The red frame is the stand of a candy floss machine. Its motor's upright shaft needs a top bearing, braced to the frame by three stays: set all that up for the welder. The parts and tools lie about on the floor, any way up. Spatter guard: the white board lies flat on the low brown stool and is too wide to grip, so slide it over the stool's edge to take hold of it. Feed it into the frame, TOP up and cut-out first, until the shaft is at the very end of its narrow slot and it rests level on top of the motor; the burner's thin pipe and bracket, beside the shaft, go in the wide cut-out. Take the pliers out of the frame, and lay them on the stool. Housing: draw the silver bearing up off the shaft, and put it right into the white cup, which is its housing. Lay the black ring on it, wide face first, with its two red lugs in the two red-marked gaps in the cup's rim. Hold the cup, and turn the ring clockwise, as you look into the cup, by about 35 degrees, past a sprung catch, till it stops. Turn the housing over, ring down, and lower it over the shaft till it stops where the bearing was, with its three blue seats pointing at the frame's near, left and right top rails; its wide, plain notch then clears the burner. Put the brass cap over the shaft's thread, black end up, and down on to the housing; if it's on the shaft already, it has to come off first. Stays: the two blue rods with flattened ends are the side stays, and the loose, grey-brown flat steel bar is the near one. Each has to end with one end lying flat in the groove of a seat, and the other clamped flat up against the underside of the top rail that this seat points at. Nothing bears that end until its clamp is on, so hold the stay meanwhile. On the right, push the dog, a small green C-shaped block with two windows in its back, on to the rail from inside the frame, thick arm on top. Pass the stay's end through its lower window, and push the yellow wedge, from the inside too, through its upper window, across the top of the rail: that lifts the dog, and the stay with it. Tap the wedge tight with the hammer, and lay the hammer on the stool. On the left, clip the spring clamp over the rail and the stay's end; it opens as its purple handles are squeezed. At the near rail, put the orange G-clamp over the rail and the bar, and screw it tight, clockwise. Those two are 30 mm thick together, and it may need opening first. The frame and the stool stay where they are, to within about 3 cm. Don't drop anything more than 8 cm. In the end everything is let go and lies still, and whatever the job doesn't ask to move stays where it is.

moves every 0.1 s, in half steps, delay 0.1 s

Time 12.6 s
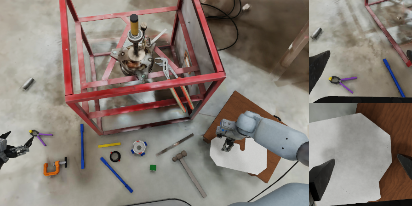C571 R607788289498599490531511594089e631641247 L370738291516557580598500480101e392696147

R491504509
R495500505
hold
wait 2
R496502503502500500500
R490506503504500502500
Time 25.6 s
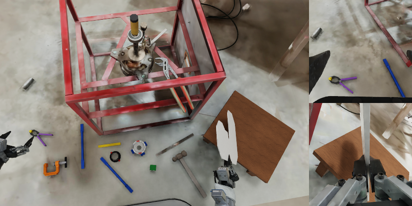C571 R595745269530542586583445498004e613658147 L370738291516557580598500480101e392696147

R415472471503490555497
R415492473499488554497e498436502
R414508477493488556497e503458506
R419512500489490553497
R423518516487488551497
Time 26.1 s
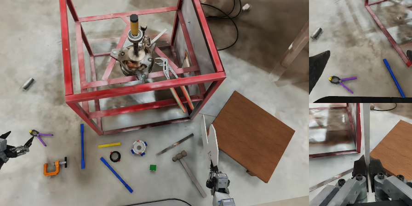C571 R574743263499552585600493505004e615641148 L370738291516557580598500480101e392696147

R426508525487486551497
R434500524486488549497e523510527
R440490512488488549497e503502504
R445480505490488549497
R447470487491486551497
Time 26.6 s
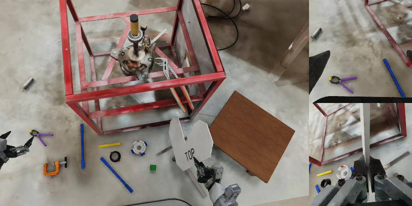C571 R556744267465555576590541512004e622642156 L370738291516557580598500480101e392696147

R445464473493486552497e486498482
R444458463493488552498e472508464
R444446463497492554497
R451448474499496542497
R464462483498498528497e483514478
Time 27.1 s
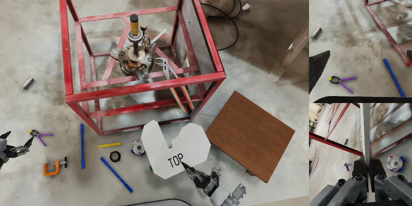C571 R541733259435535568560578517004e620641154 L370738291516557580598500480101e392696147

R471468492499498520497e478516471
R478472497502500514497
R488482500503500508497
R494490499
R498492502
